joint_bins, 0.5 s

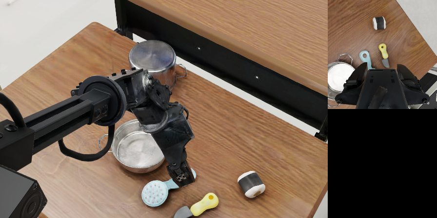R joints 12 -3 33 -26 56 65, 276 4 117, 15 -35 -93, -64 -75 17, 52. Camera 24 -156 613, 50 37 -78, 60 -80 0

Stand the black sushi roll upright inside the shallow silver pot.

125 163 101 103 152 206 255
